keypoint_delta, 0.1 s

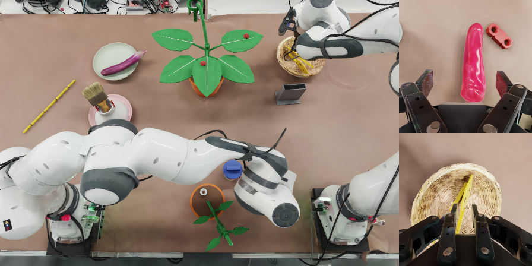R 440 919 773, 17 94 29, 47 -34 82, 24. L 262 973 171, 13 88 45, 92 -28 28, 78. Camera 1053, -1 94 35, 100 1 0

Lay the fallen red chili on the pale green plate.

R500500500502498503498501496 L512504490497495507507497508
